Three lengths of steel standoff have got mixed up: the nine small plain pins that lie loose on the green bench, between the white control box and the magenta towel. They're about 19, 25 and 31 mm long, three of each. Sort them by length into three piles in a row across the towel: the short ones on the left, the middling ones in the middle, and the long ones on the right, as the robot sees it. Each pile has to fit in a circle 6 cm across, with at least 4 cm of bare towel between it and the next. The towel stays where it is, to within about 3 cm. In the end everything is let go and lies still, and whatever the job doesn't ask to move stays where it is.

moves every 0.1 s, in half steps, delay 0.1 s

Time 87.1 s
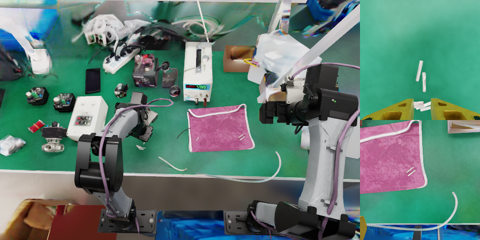C560 R579648338500589546600501498094 L461711351501599514590505456014

hold
L498522494492498501500
L493542488484498502500
L491560482477498503500
L490572476472500505500
L493558477477500503500
L497542482484502502500
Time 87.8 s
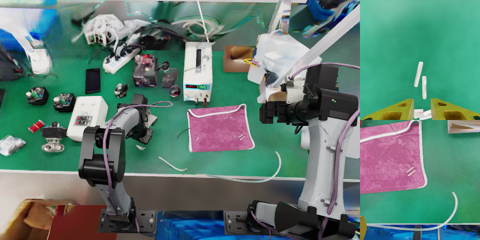C560 R579648338500589546600501498094 L460720349500600503590501457014

L497526486490502502500
L497520488490502502500
L498518490492500501500
L498516490492500501500
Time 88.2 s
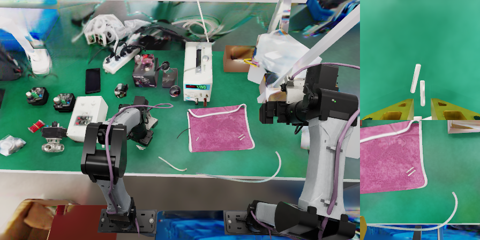C560 R579648338500589546600501498094 L460721349500600500590500456014

L499514492494500502500
L499514492
L499514492
L499512492
L500508494
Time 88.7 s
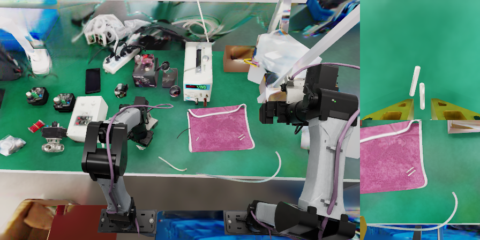C560 R579648338500589546600501498094 L460722348500600499590500456014

L500506494
L498506494498500501486
L498506494498500501486
L500506494
